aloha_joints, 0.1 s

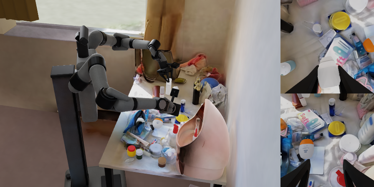R joints -48 74 -56 -108 52 14 -40, 462 -180 229, 30 70 -64, 89 -45 -7, 49. L joints -45 45 -36 -109 48 70 -18, 511 130 232, 32 -34 -89, -71 -70 2, 29. Camera 97 -1530 1287, 11 82 -56, 99 -13 0
[-0.785, 0.789, -0.625, -1.905, 0.837, 1.228, -0.311, 0.32, -0.846, 1.299, -0.979, -1.889, 0.905, 0.237, -0.689, 0.55]

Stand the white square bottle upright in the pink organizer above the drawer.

[-0.819, 0.795, -0.665, -1.914, 0.787, 1.193, -0.381, 0.20, -0.830, 1.274, -0.972, -1.871, 0.880, 0.206, -0.723, 0.56]
